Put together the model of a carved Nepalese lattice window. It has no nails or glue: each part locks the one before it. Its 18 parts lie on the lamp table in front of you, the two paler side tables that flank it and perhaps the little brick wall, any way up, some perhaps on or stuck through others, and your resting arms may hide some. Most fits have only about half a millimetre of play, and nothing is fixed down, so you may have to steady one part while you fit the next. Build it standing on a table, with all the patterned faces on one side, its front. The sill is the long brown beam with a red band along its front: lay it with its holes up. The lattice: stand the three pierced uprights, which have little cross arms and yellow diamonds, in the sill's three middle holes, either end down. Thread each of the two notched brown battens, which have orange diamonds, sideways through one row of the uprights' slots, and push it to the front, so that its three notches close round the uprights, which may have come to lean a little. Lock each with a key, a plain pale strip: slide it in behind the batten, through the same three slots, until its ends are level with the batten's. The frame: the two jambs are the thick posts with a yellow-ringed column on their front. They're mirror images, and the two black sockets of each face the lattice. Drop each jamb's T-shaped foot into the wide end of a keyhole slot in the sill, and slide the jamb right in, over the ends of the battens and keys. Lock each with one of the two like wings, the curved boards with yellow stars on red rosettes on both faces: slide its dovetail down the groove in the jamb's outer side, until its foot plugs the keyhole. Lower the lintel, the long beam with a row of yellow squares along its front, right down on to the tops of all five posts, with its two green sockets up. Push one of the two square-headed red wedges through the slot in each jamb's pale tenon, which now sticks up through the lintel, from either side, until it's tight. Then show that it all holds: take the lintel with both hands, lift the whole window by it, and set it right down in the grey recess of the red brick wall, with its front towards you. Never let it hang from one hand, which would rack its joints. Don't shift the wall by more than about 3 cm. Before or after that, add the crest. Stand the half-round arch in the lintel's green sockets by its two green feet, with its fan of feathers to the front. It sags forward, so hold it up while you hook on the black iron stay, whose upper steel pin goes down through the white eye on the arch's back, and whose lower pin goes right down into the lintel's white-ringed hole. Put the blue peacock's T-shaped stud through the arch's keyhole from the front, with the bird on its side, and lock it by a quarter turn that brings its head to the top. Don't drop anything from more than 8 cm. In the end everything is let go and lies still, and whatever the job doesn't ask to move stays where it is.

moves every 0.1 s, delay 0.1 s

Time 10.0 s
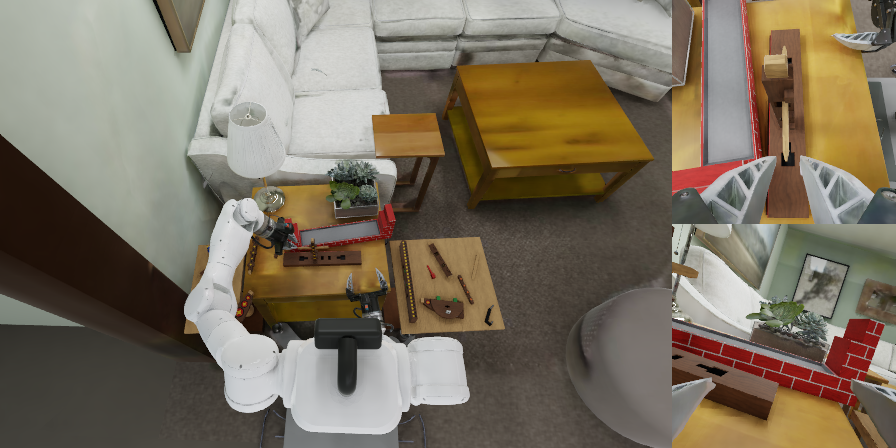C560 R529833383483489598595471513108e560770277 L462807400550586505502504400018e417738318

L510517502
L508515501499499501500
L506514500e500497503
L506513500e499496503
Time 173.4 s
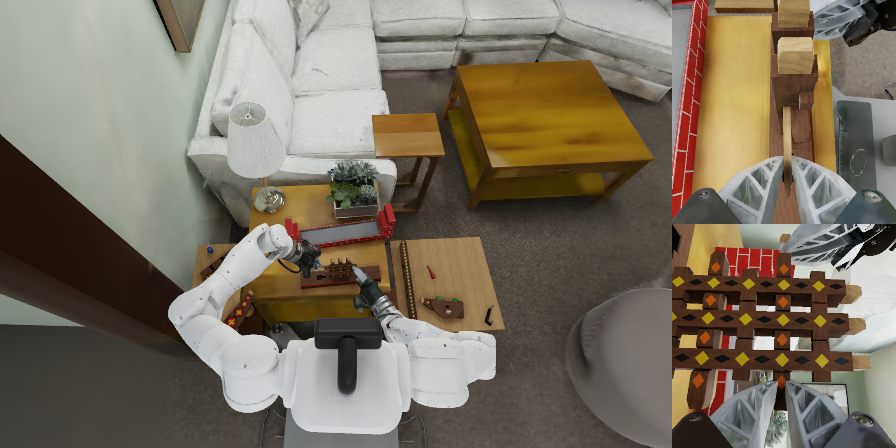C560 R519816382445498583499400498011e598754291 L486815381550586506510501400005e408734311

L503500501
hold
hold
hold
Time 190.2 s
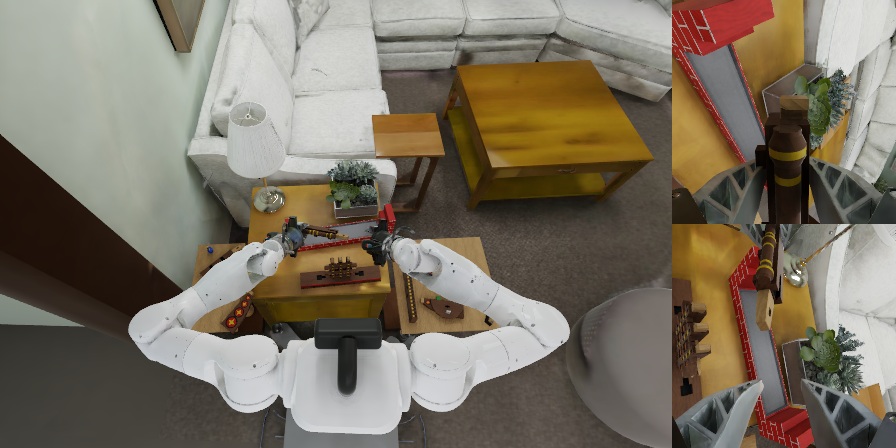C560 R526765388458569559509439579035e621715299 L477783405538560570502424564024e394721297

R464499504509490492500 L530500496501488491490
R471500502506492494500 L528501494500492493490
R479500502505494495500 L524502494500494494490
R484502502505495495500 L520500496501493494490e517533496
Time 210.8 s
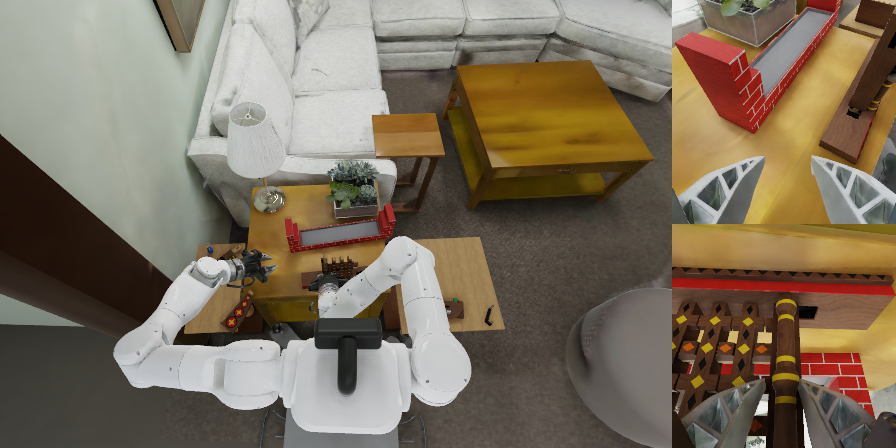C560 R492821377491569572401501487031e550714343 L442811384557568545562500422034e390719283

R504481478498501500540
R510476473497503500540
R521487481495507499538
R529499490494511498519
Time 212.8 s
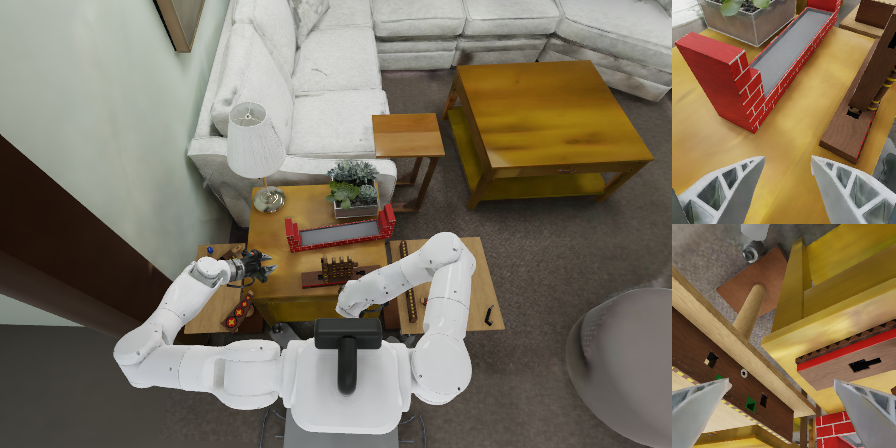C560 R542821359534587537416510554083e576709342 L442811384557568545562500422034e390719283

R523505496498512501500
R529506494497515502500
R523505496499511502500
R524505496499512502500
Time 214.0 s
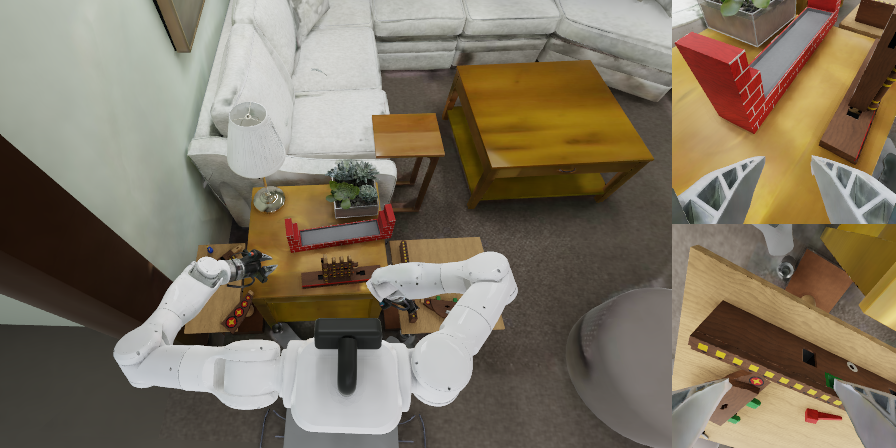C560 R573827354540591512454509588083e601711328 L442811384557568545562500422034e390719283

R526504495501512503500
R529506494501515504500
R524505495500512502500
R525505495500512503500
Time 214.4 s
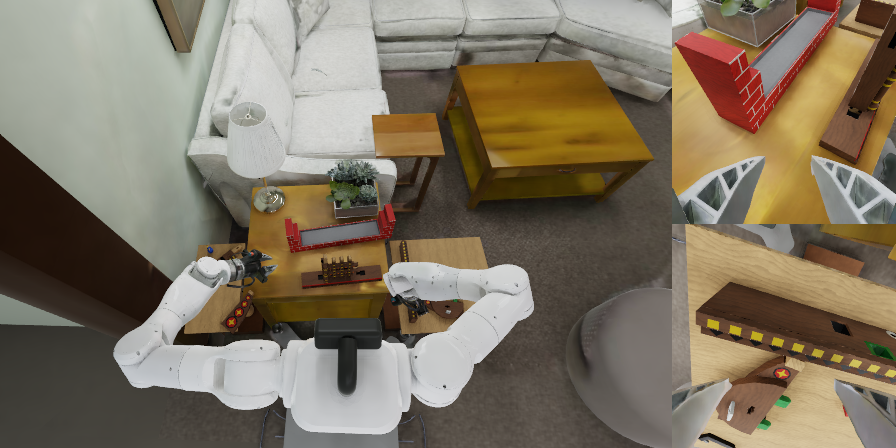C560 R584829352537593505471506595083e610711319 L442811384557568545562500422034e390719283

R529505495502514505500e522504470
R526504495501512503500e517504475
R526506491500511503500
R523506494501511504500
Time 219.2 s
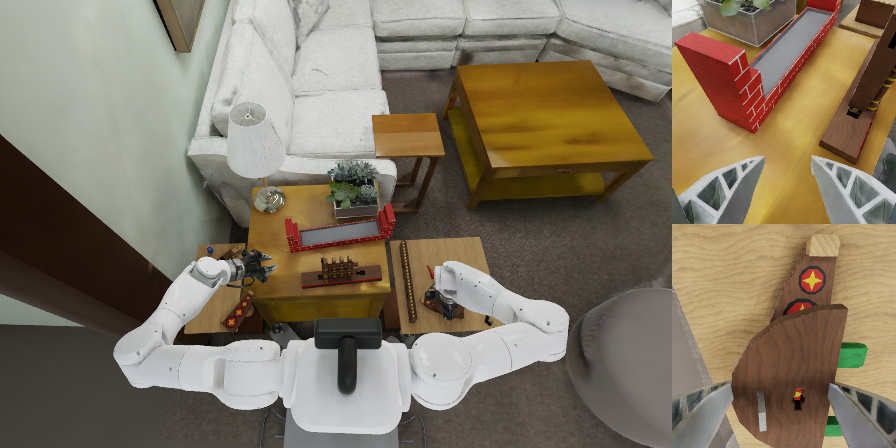C560 R611835347522598498512500599068e622710298 L442811384557568545562500422034e390719283

R513504537
R505502523
R506503523
R509505529
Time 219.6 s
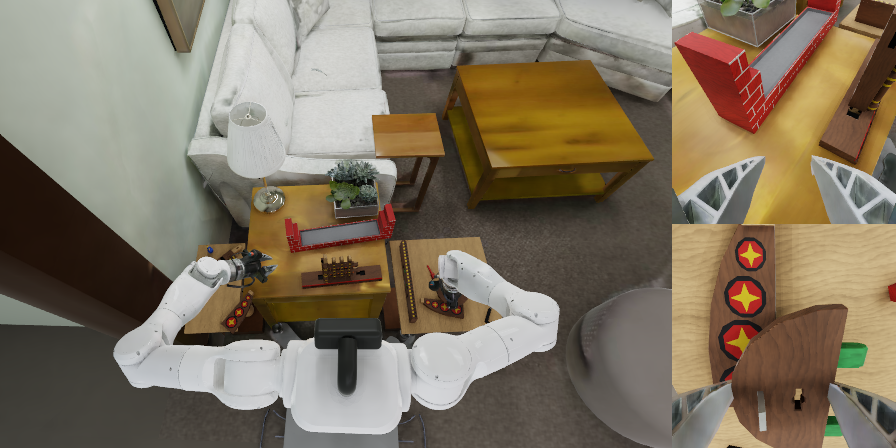C560 R615836358522598498512499599068e619712304 L442811384557568545562500422034e390719283

R512504537
R505503524
R505503523
R508504527
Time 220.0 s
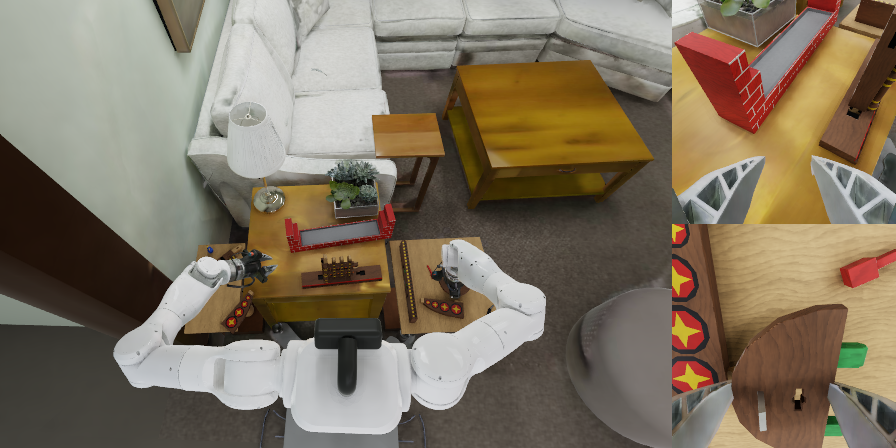C560 R620838368522597498512499599068e615715310 L442811384557568545562500422034e390719283

R509504530
R505504523500499500490
R501506517
R500508514
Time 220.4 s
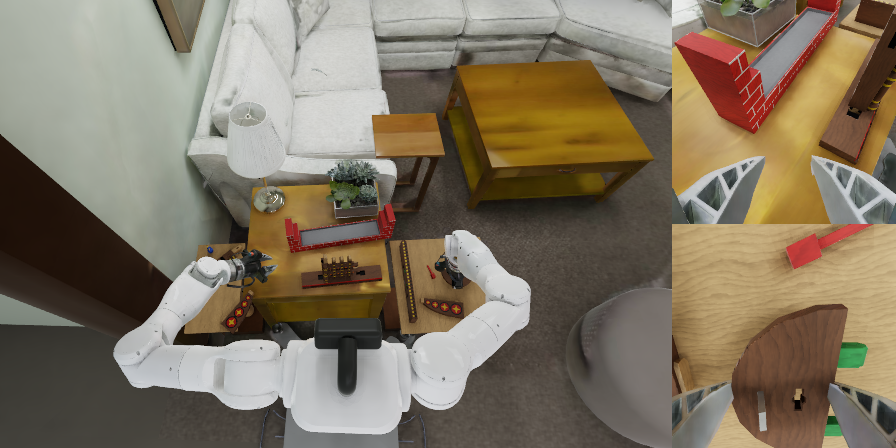C560 R624839378522597498511499599068e609719317 L442811384557568545562500422034e390719283

R499508512
R499506509
R499505507
R498504506
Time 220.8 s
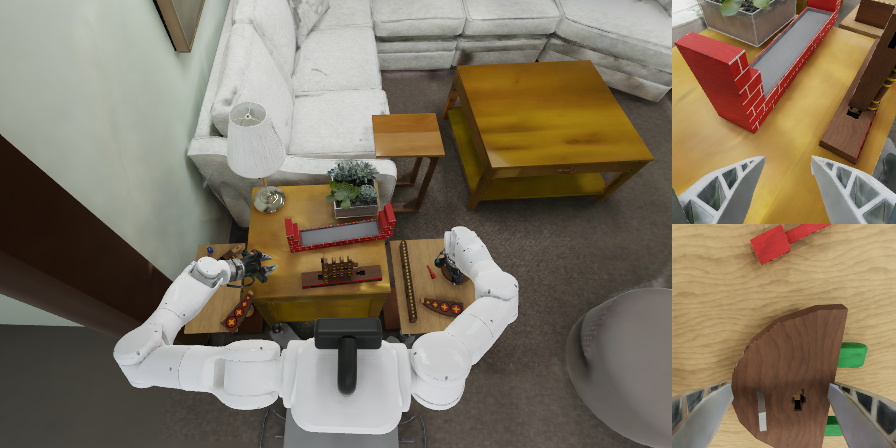C560 R625841382522597498511499599068e605722321 L442811384557568545562500422034e390719283

R498504506
R498504505
R498505502
R498506501
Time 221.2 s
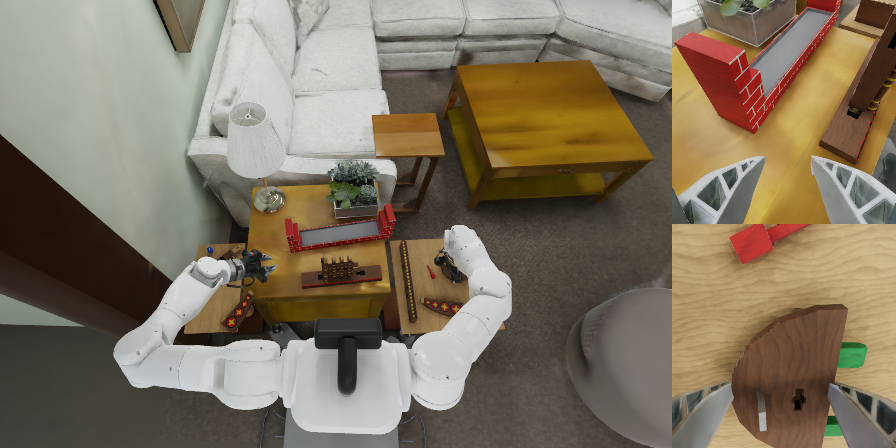C560 R625843384522597498511499599068e602723322 L442811384557568545562500422034e390719283

R498504500
R498502500
R498501501
hold
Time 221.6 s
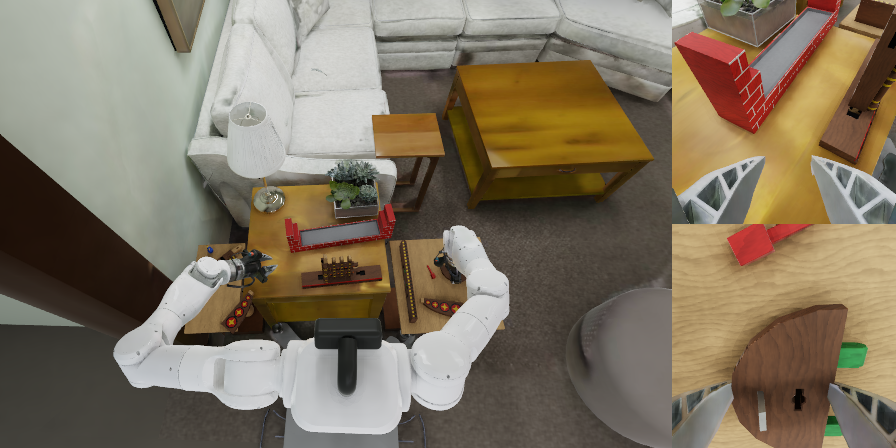C560 R625844384522597498511499599068e601724323 L442811384557568545562500422034e390719283

hold
hold
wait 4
R501502500499500499490
R501504499
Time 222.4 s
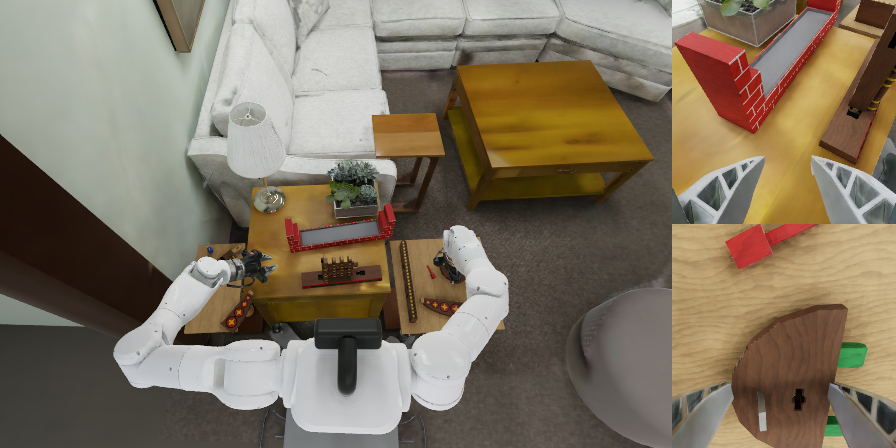C560 R625844384522597498511500599068e601725323 L442811384557568545562500422034e390719283

R500504499
R501504498
R501505499
R500506499
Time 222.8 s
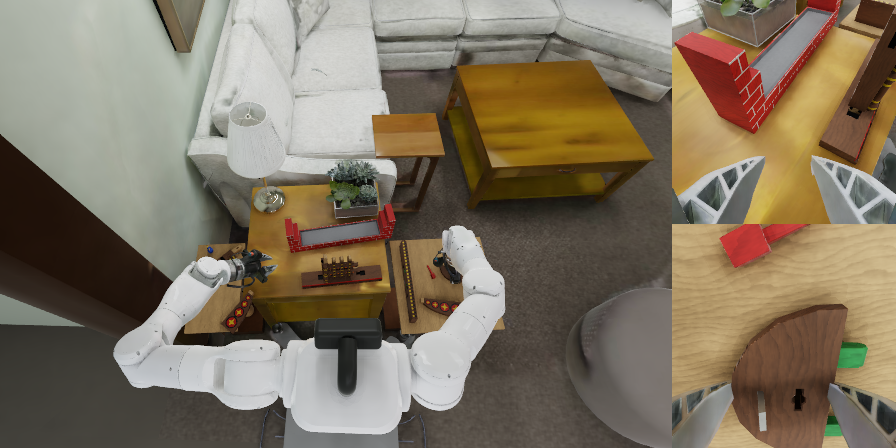C560 R625846384523597497511500599068e599726324 L442811384557568545562500422034e390719283

R500504499
R500502499
R500500500
hold
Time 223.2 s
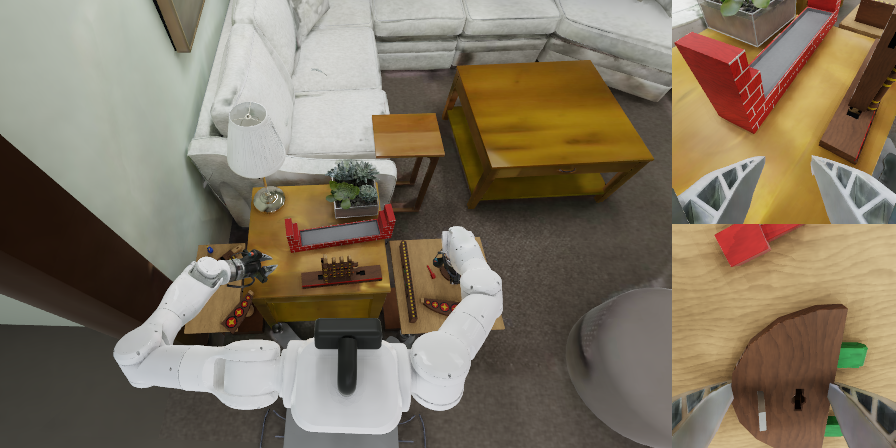C560 R625847384523597497511500599068e598727324 L442811384557568545562500422034e390719283

hold
hold
R500500500500500500515
R500500500500500500515
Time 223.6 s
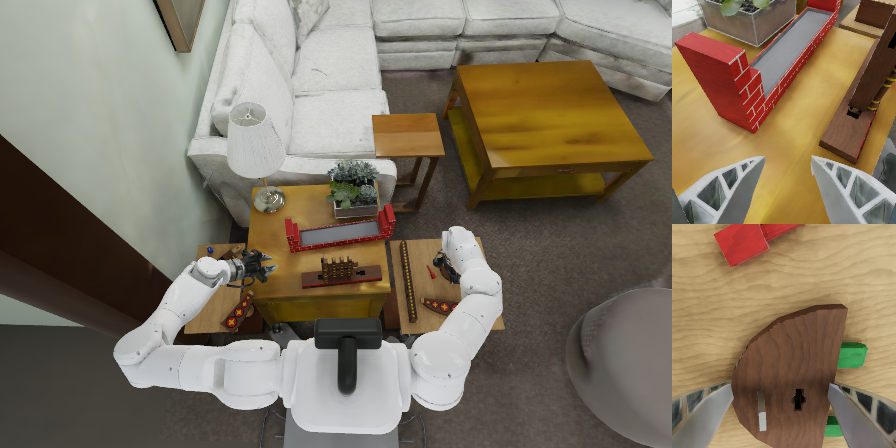C560 R625847384523597497511500599068e598727324 L442811384557568545562500422034e390719283

R500500500500500500512
hold
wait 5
R499494500
R497488500
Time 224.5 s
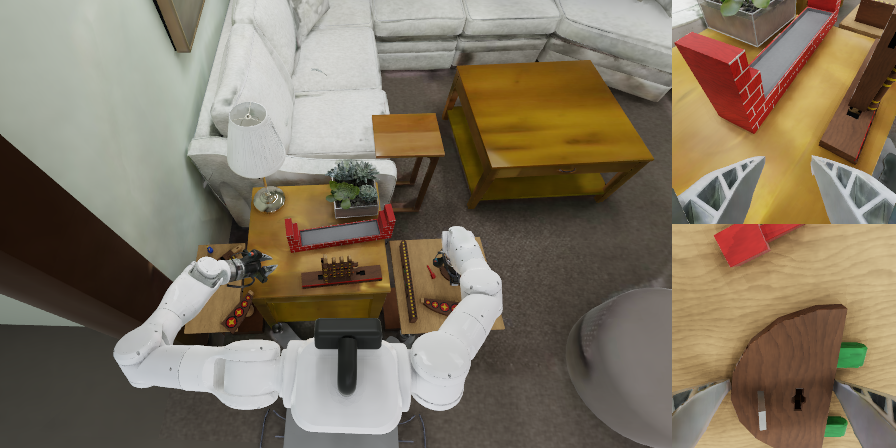C560 R625846384523597497511500599081e599726324 L442811384557568545562500422034e390719283

R496475500
R496466499
R496474486501500507490
R496487472502500512490
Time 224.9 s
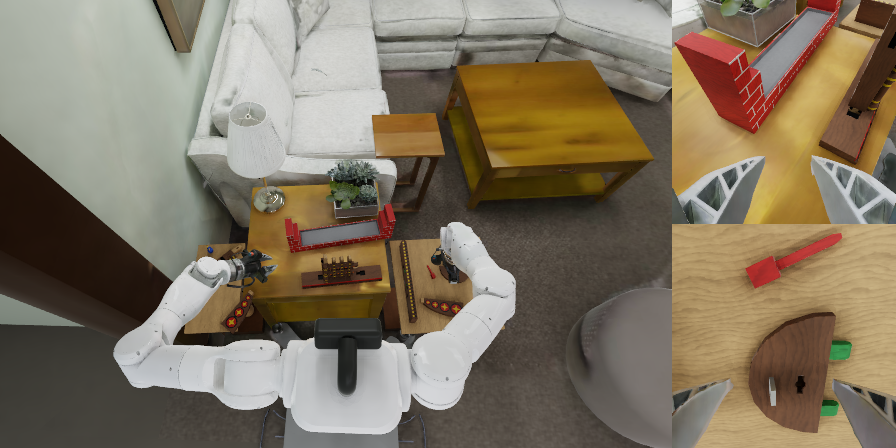C560 R620838383520598497510501599079e605720321 L442811384557568545562500422034e390719283

R504495471501502509495
R503499470501502510500
R497501467501501513500
R502501467500501510500
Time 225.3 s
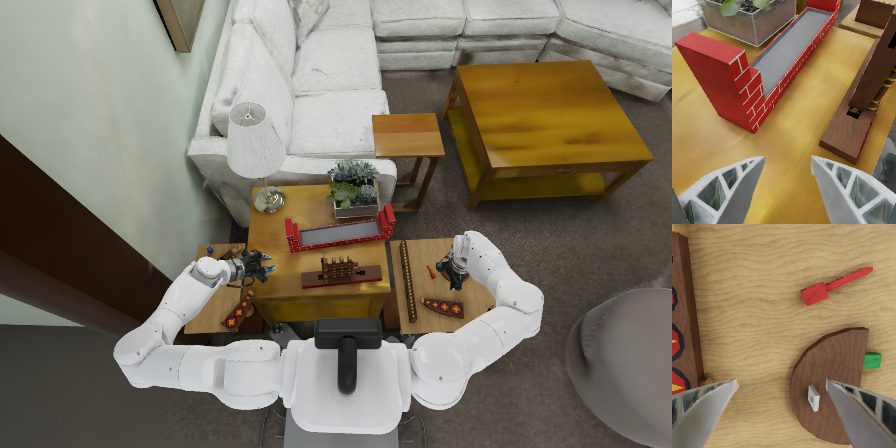C560 R617836373504600500510500600072e615715310 L442811384557568545562500422034e390719283

R503501468500501510500
R498501469501501511500
R501501469500502509500
R503501480500501505500
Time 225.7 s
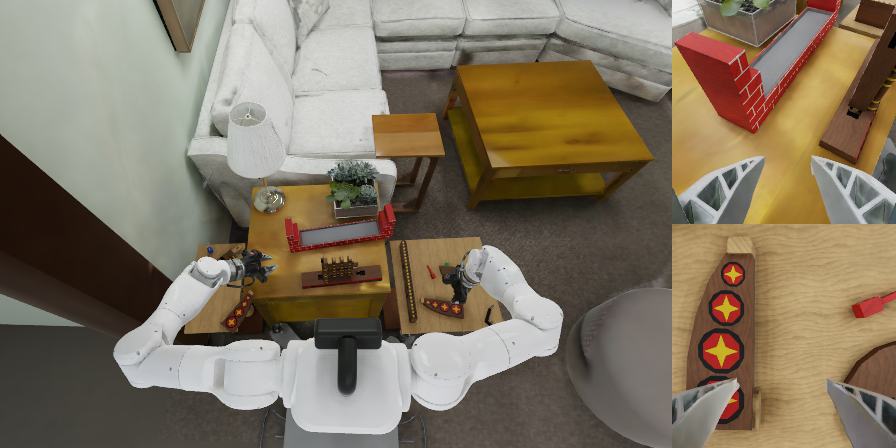C560 R615836361488599501510501599072e621712300 L442811384557568545562500422034e390719283

R502501486500501504500
R499500486500501505500
R500500485500501505500
R501501487501500504500
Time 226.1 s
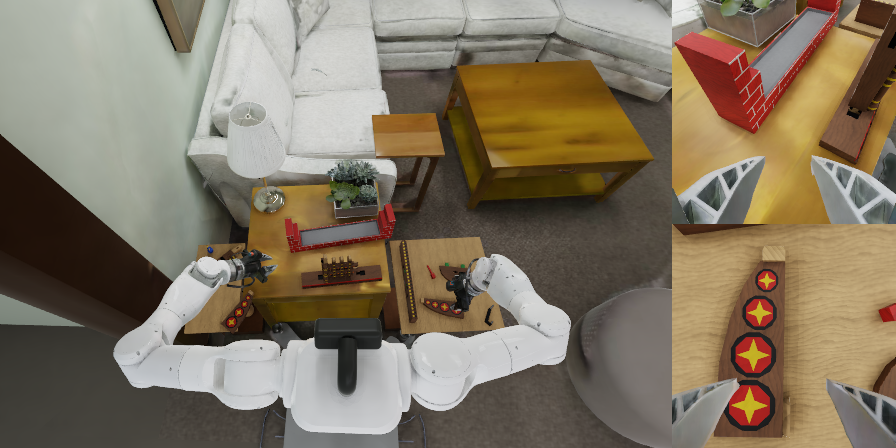C560 R615837355480598501511501599072e623711296 L442811384557568545562500422034e390719283

R501501489500500503500
R501501489499501502500
R501501491500501502500
R501501492
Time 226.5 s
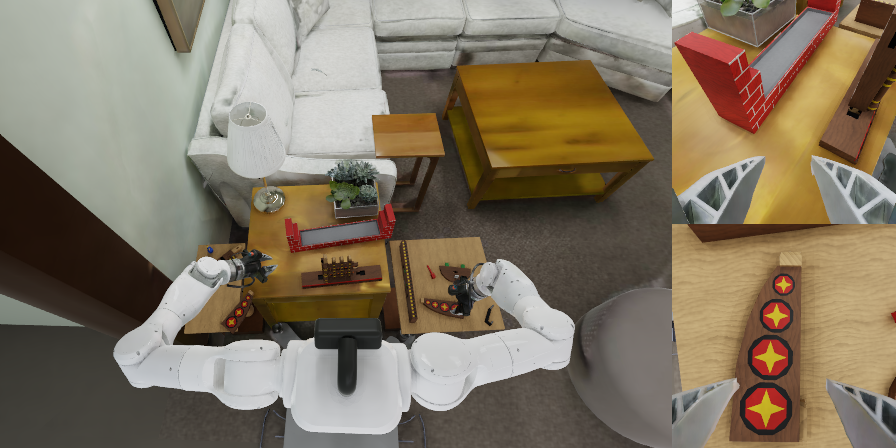C560 R614837352475597502511501599072e624710293 L442811384557568545562500422034e390719283

R501501492500500502500
R500500493
R503501494499501501500
R502500496
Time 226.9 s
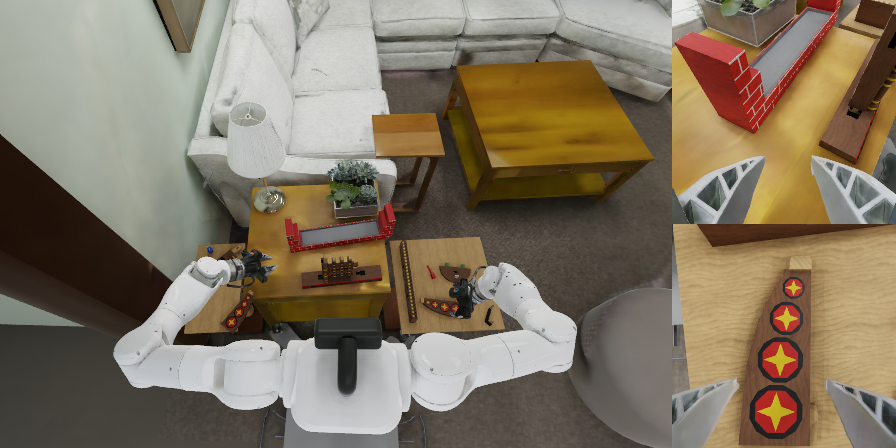C560 R614837350473596502511501599072e624710292 L442811384557568545562500422034e390719283

R502501497
R500501498
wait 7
R499508500501500500500
R497516500501499499500
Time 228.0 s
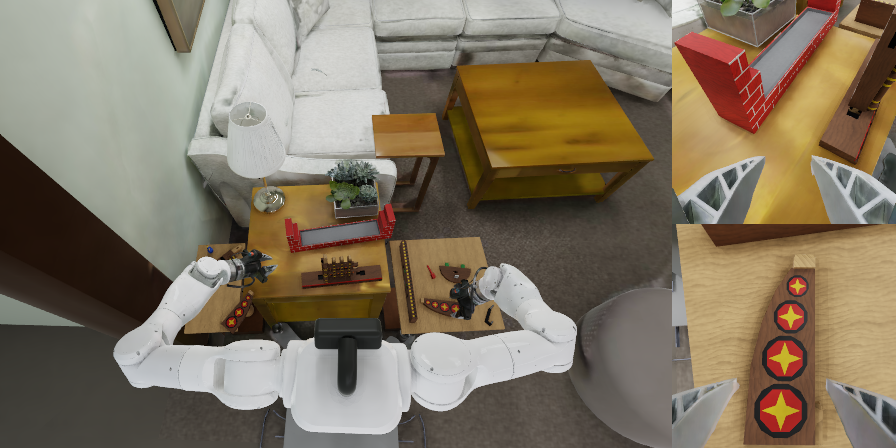C560 R614838349473596502511501599072e624710292 L442811384557568545562500422034e390719283

R495518498
R494515499
R495514500
R495514500
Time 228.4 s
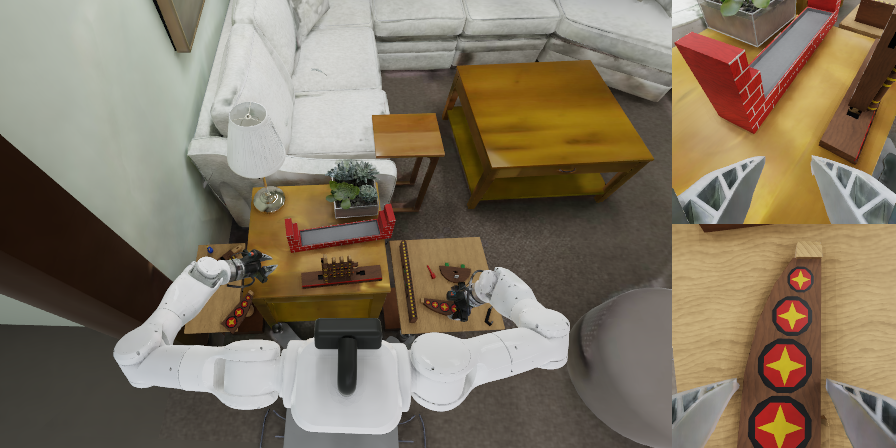C560 R613844349473596503511500599072e623713294 L442811384557568545562500422034e390719283

R496508500500500500460
R498503499500500500460
R499500500500500500460
R500500500500500500460
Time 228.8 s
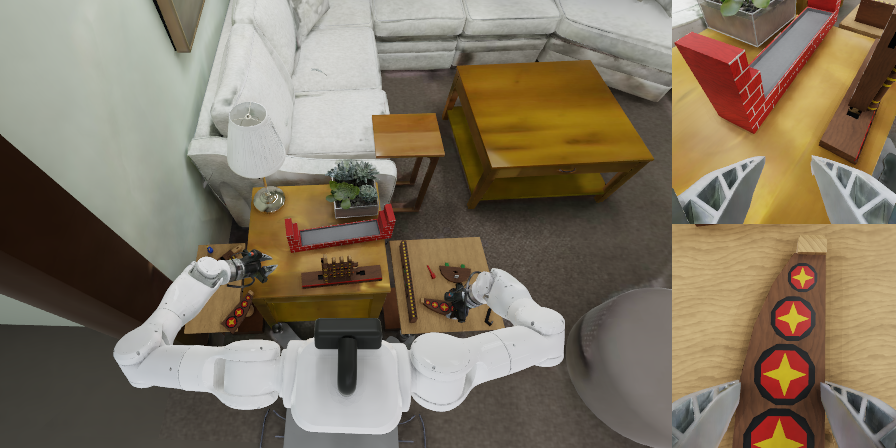C560 R612846349474596503511500599058e622714295 L442811384557568545562500422034e390719283

R500500500500500500460
R500496500
R500492500
R500479501
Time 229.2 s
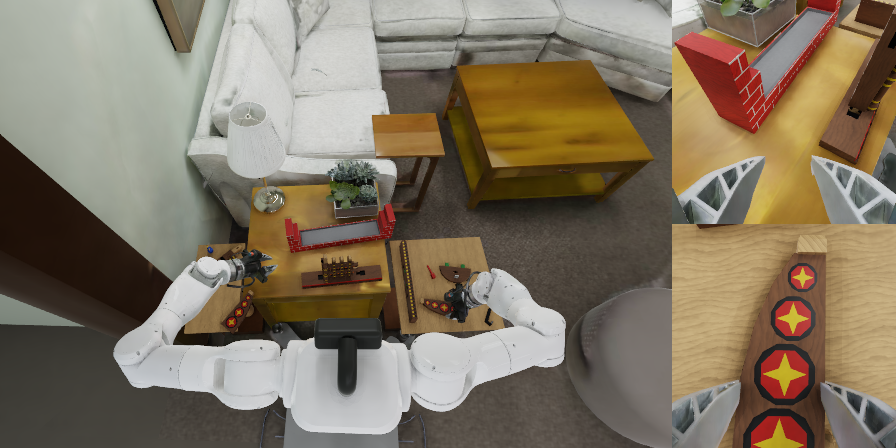C560 R611846348473596502511501599058e623714295 L442811384557568545562500422034e390719283

R501469503
R502477506
R503491505
R502498502
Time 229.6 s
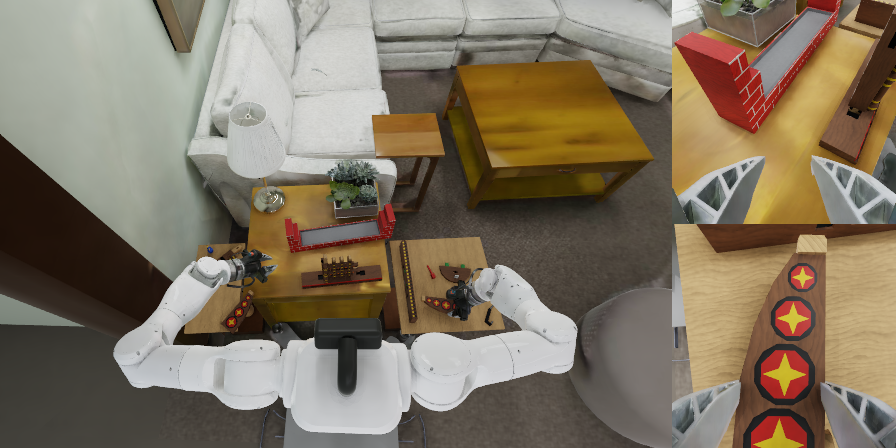C560 R611838348473596502511501599058e625710291 L442811384557568545562500422034e390718283

R501499502
R501499502
R501499502
R501499502
R501499502
R500499502
R500499501
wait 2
R488486508498506504490 L510487501505505503492
R476473515496513507490 L520473502510511506492
R470467522496516508490 L526466503512514507495
R470468520495515508490 L525466504512514507500
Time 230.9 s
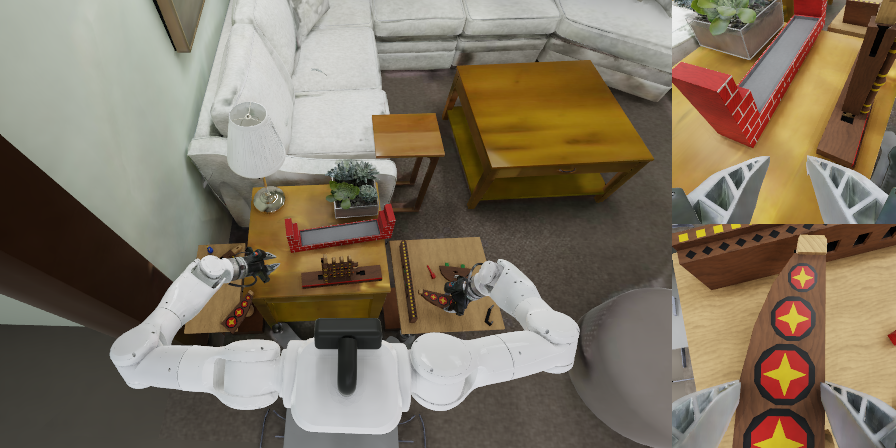C560 R605831352468595502523506597058e625708291 L447805384558568545553510416027e389716282

R470469520495515508490 L526467503512514507500
R470469521496515508490 L526468503512514507500
R468470520496515509490 L526470504512514507500
R469471520495515509490 L525471503512515507500
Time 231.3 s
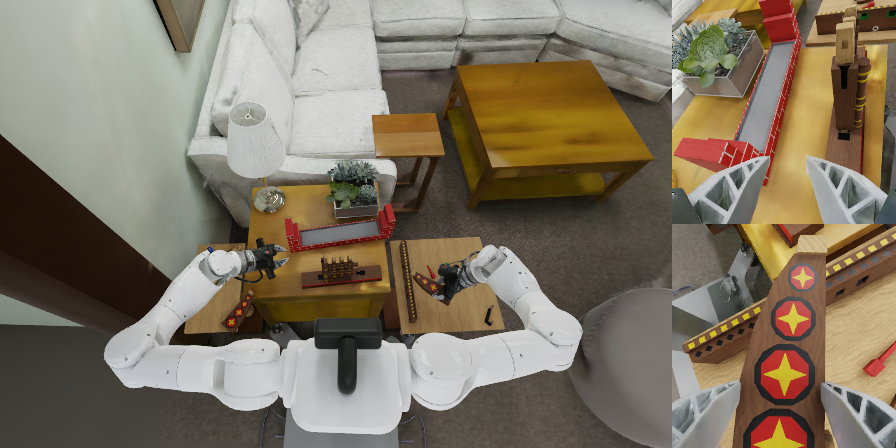C560 R594819359457590503544517588058e625707292 L457793384560567544534530411027e388713282

R470472519495515508490 L526472503512515507500
R468473520496515508490 L527474503512514506500
R470475518496514508490 L526477503512513506500
R472477516496513508490 L524479503511513506500
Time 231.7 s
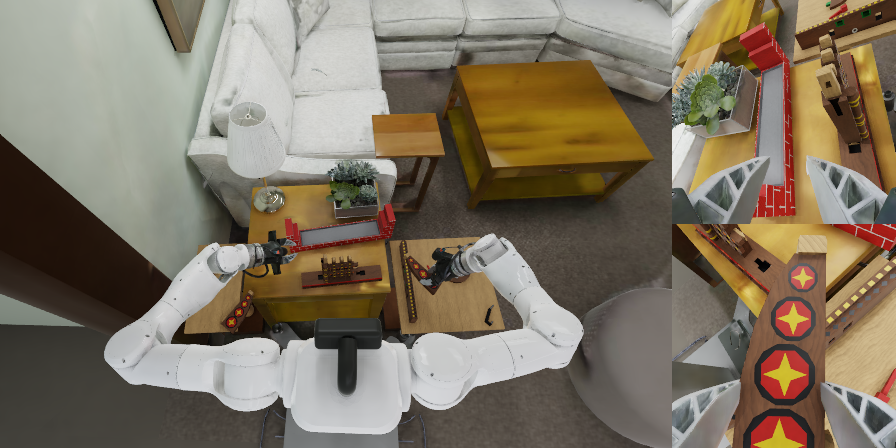C560 R582808367448585508560530574058e625706293 L466784385562566543511547412027e389713283

R480484511497508505490 L518484502508509504500
R479485511497509505490 L517485502508509504500
R475482515496512507490 L520485502509511505500
R479485511497508506490 L518486502507509503500
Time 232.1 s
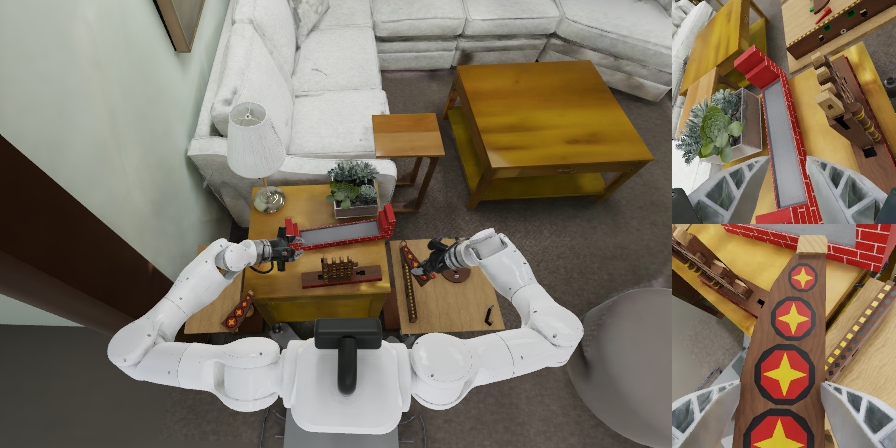C560 R573800373443581513569539561058e624706294 L474778385563565542494558419027e389714285

R480487510497509505490 L518486502508509504500
R475483513495513507490 L520486502510511506500
R480487509497508505490 L518488501507509503500
R480489509497508505490 L517489502507509503500
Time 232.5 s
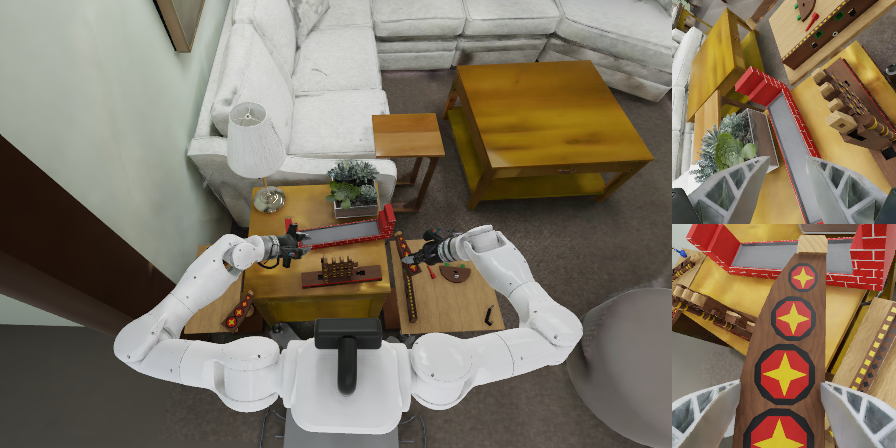C560 R565794378438577518574548548058e624706294 L481774386565565540479566428027e391717289

R475485512495513507490 L520490503510511506500
R479488508496508505490 L516491502507508504500
R479490507496508505490 L518492499507509504500
R474486514495513507490 L520492501510512506500
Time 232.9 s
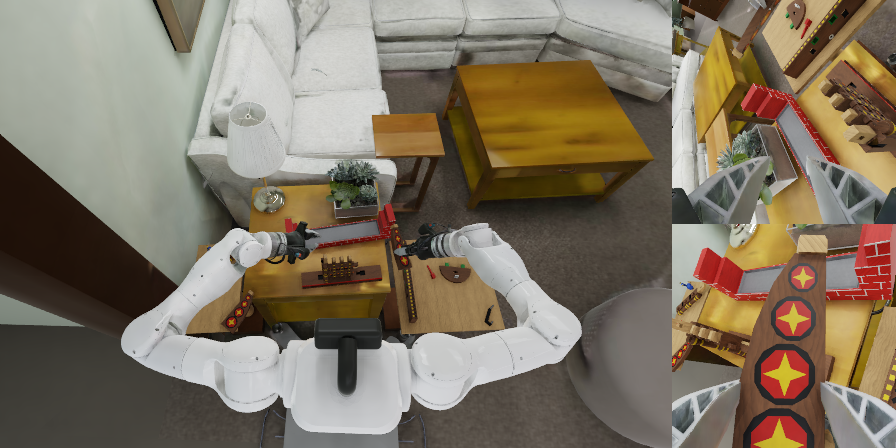C560 R558789383436573524576555534058e624707295 L487770386566565539466571439027e392720292

R479489508497508506490 L518493500507509503500e507512510
R479490508497508505490 L517494501507509504500e508512510
R475487513495513507490 L521495501509512506500
R478488508497507506490 L516495501506508503500
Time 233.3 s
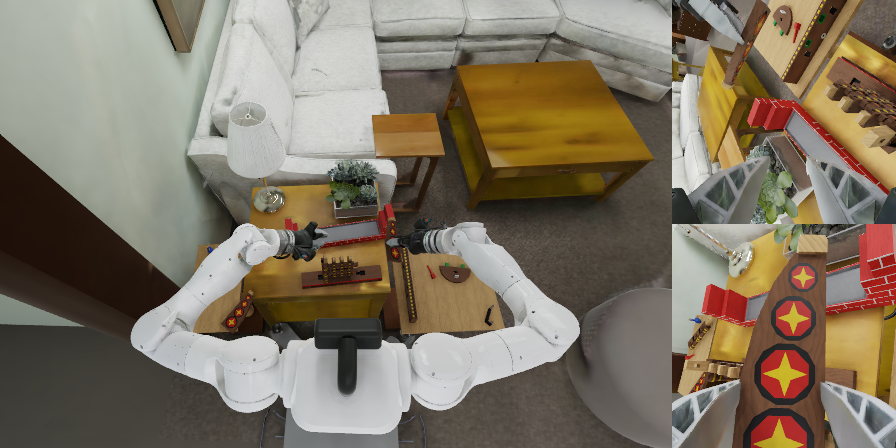C560 R550784389435569531575563517058e623708296 L494768386566565537452575454027e395724297

R479491508497507505490 L516496501507508504500
R475488514495513507490 L520497502510512507500
R478489508497508505490 L517496500506509504500
R478490508497508505490 L516497502507508503500
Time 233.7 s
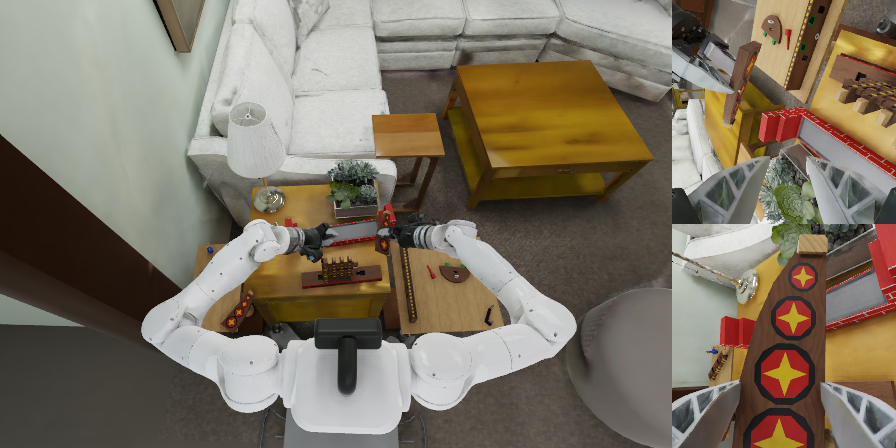C560 R541779394434565537571570503058e623709298 L501767386567566535442575470027e399727302

R474487515496513507490 L519500502510511506500
R478490507497507505490 L516499500506508504500
R478491507497507505490 L516499501506508504500
R478490513496511506490 L517502502509510505500
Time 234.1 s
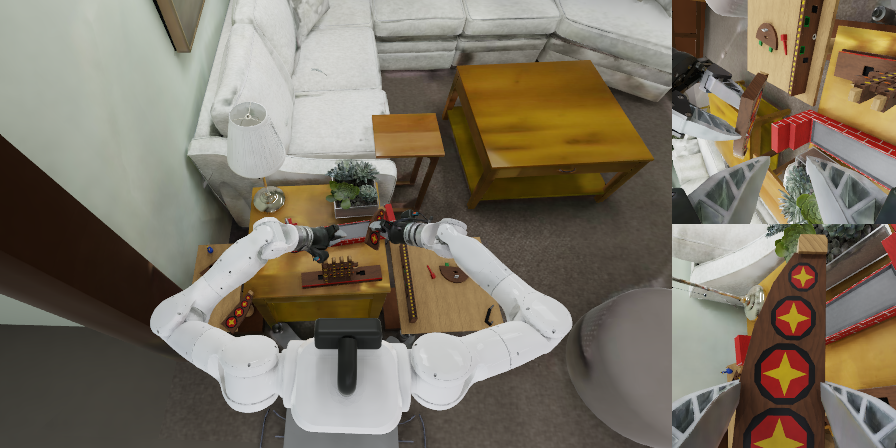C560 R534776398436562544565575489058e621710301 L508766387567566534434574486027e402729306

R477490507497507506490 L516501500506509504500
R487495502499502503490 L515502500506509504500
R495499500 L516502503508509505500
R498500500 L517502500507508504500
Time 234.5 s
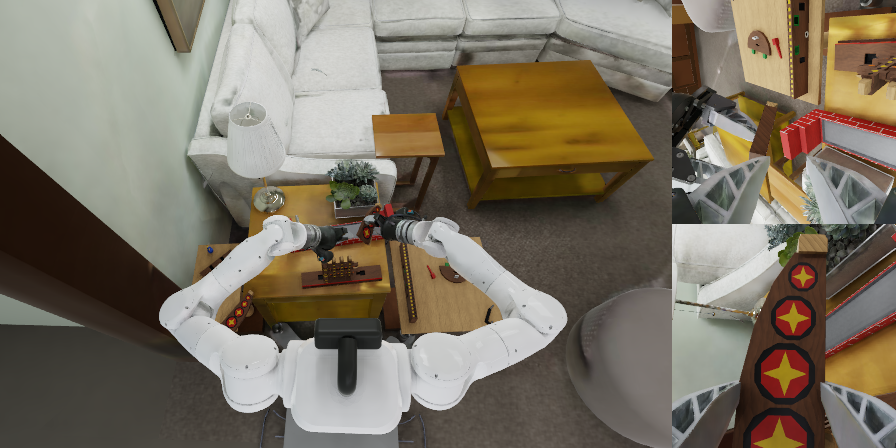C560 R528773401436560548560578481058e620711303 L514767387567567532428570503027e405730311

L510500500504505502500
L507501500503504501500
L507502502503504502500
L508503500503504502500
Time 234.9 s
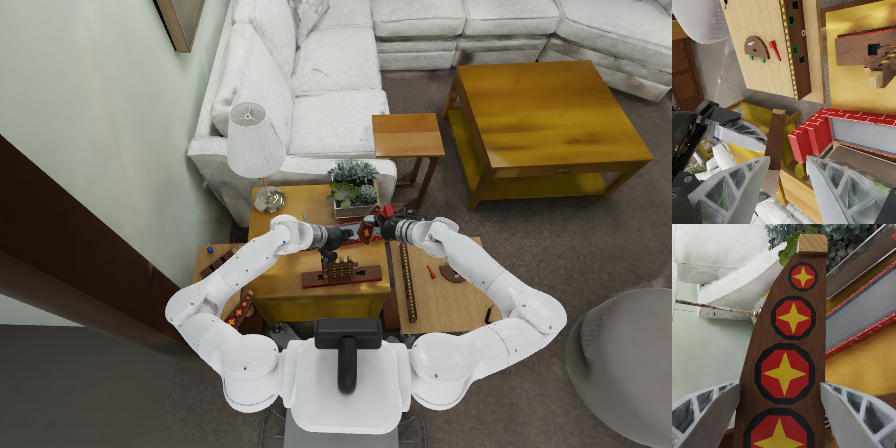C560 R528773401436560548560578481058e620711303 L518768387567568531427566514027e408732313

L507502501503504502500
L506502500502504502500
L506501501502503501500
L506501501503503501500
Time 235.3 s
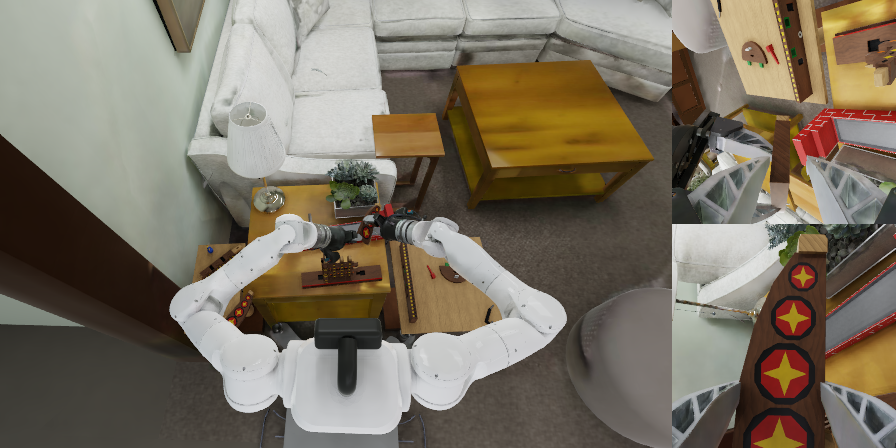C560 R528773401436560548560578481058e620711303 L520769388567568530426564520027e410732315

L505502500502503501500
L503501499
hold
hold
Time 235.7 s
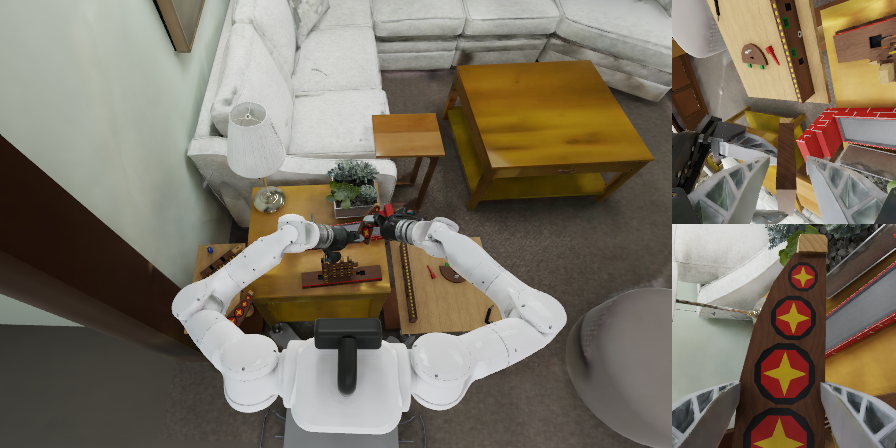C560 R528773401436560548560578481058e620711303 L522769388567568530426563524027e411733316

hold
L506505502
L510509503501501501500
L509508501
L507507501
L506507502
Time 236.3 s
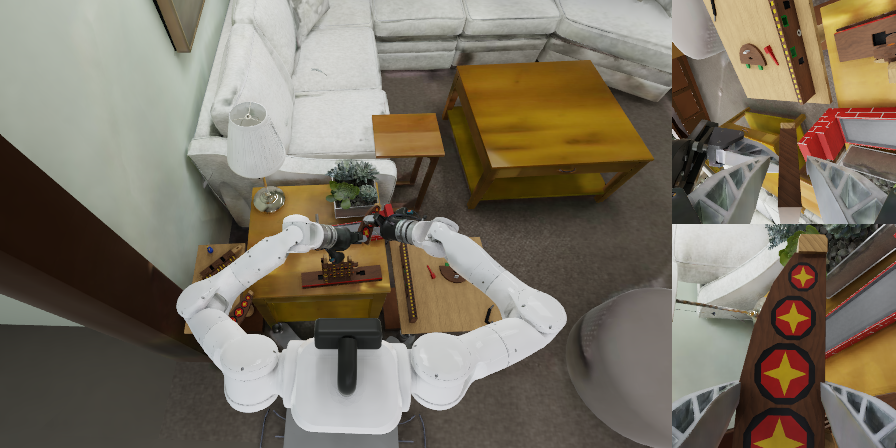C560 R528773401436560548560578481058e620711303 L525771388566568530425562525027e413734318

L506507502
L504505501
L504505501
L505506502
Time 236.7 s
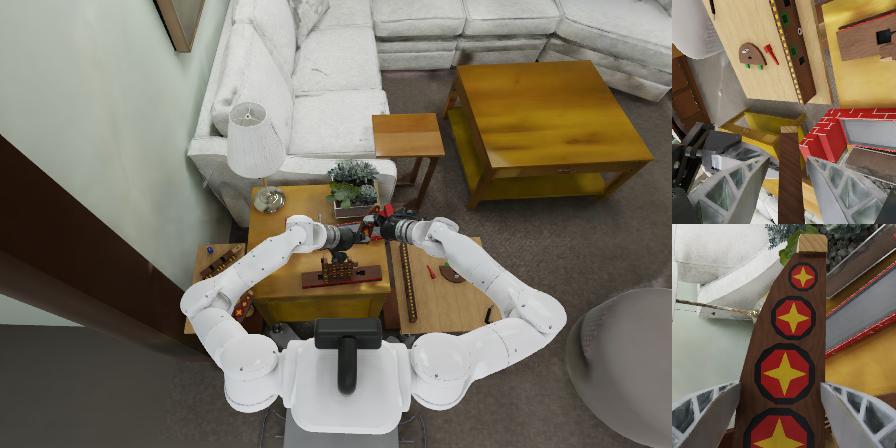C560 R528773401436560548560578481058e620711303 L527773389566568530425562525027e415735318

L505506501
L504505501
L502503500500500499473
L501502500500500499473
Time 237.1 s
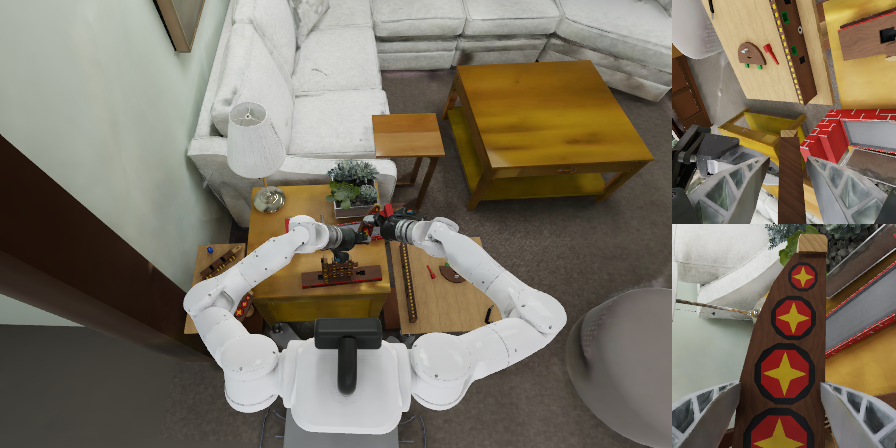C560 R528773401436560548560578481058e620711303 L528775390567568530425562525020e416736319

L500501499500500500487
L500501499500500500487
L500501499500500500487
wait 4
R500500499500500500514
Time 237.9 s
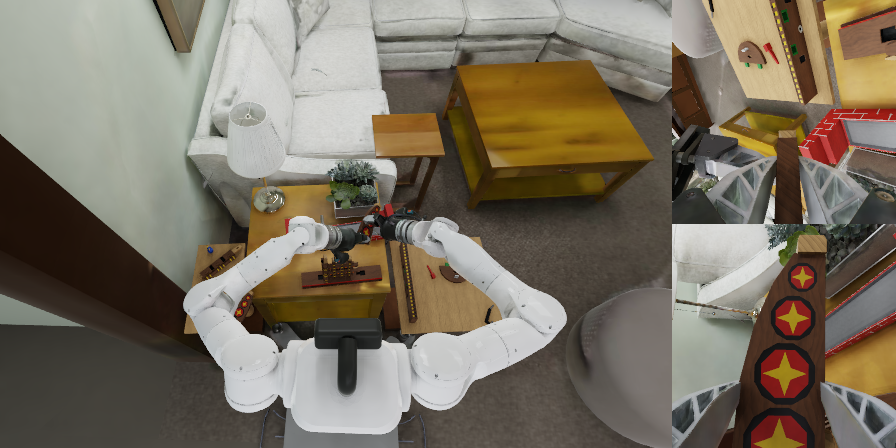C560 R528773401436560548560578481058e620711303 L528775390567568530426562525014e416736319

R500500500500500500513
R500500500500500500510
hold
hold
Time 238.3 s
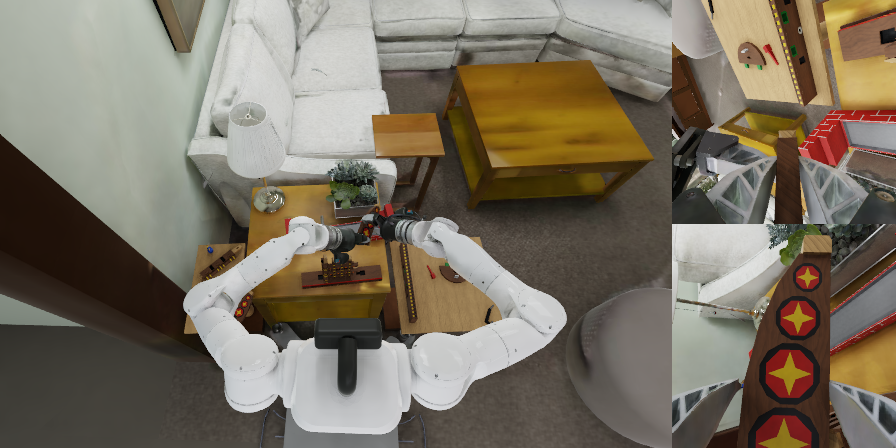C560 R528773401436560548559578482069e620710303 L528776390567568530426562525014e416736319

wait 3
R507494495
R513488491
R524482491502498498500
R530479493505496495500
R523485499504498496500
